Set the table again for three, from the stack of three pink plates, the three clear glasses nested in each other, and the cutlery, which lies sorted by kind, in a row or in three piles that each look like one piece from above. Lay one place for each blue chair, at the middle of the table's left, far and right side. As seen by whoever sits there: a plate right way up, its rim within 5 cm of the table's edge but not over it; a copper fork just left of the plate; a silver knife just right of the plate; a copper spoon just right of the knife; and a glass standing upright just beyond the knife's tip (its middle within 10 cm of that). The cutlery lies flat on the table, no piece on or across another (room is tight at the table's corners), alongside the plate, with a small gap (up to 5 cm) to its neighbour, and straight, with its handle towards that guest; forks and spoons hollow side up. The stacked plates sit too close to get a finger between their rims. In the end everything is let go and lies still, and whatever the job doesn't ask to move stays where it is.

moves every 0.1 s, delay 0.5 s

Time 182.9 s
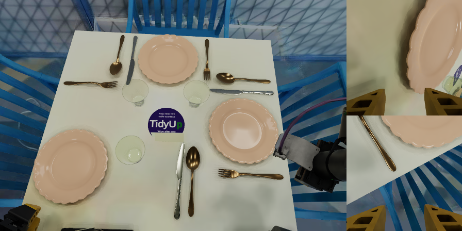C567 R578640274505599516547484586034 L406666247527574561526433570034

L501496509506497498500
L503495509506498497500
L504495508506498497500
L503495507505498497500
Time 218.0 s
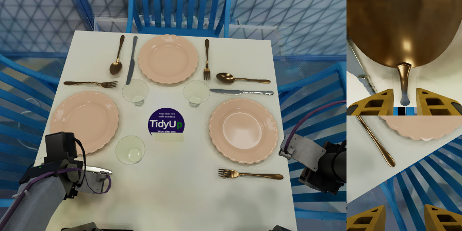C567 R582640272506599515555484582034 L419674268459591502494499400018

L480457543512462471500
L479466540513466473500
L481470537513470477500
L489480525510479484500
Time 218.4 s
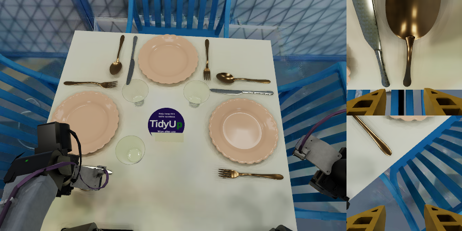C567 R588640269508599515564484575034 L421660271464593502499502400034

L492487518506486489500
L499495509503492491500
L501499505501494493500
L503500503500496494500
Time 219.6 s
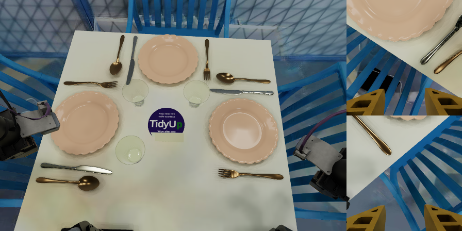C567 R588640269508599514564484575034 L406640292487598514549519415035

hold
hold
hold
hold
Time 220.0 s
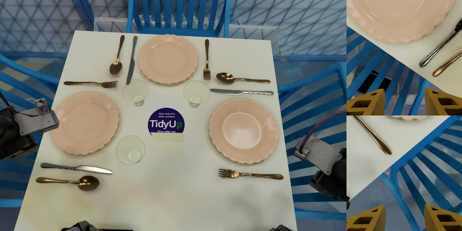C567 R588640269508599514564484575034 L406640292490599514552517416035

hold
hold
hold
hold
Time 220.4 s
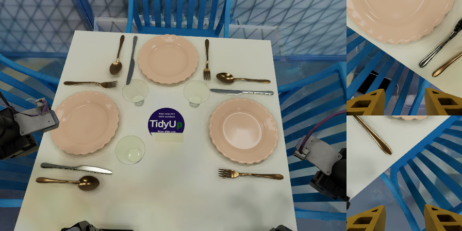C567 R588640269508599514564484575034 L406640292490599514552517416035

hold
hold
hold
hold
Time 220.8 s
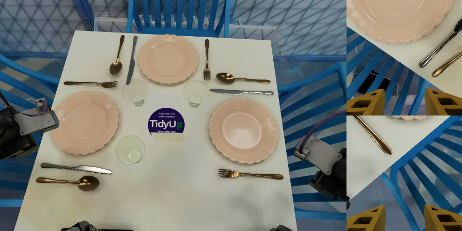C567 R588640269508599514564484575034 L406640292490599514552517416035

done
